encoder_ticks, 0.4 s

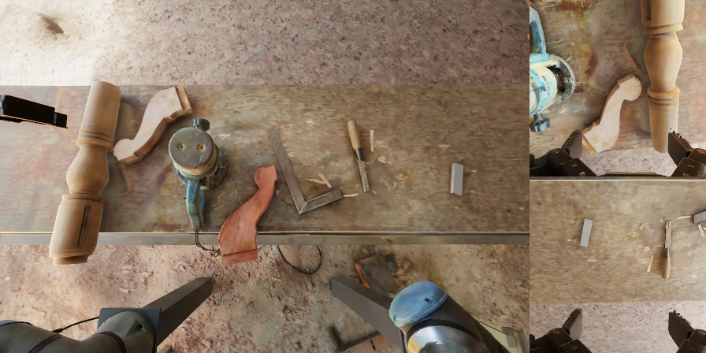R joints 44 -126 111 -96 -69 -40, 380 -466 416, 48 1 -88, 1 100 2, 88. L joints 75 -107 111 -112 -86 -7, 466 437 329, 31 0 -95, 10 99 3, 88. Camera 258 32 669, 28 0 -96, 0 -100 0
2548,614,3315,951,1257,1591,88,2903,828,3306,779,1070,1963,88

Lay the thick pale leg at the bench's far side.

2548,614,3315,951,1257,1591,88,2925,1074,3193,759,1037,2049,88
